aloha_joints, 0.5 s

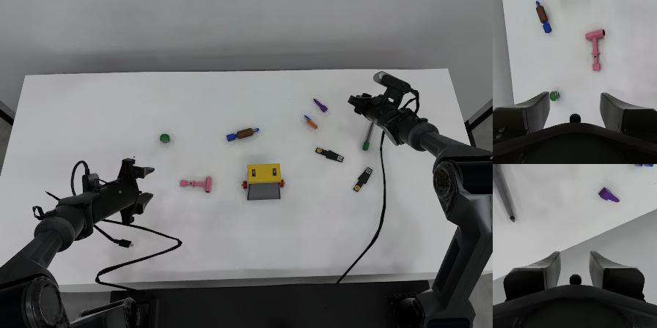R joints -6 128 -74 -35 -6 58, 545 -274 110, 72 10 -69, 21 91 35, 32. L joints 14 83 -28 -75 27 4, 296 286 170, 55 -32 -78, -79 11 -60, 58. Camera 20 38 954, 38 2 -93, -1 -100 -2
[0.245, 1.455, -0.491, -1.311, 0.477, 0.076, 0.58, -0.099, 2.236, -1.292, -0.603, -0.102, 1.012, 0.32]

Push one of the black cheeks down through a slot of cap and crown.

[0.245, 1.455, -0.491, -1.311, 0.477, 0.076, 0.59, -0.213, 2.302, -1.251, -0.933, -0.391, 0.841, 0.33]
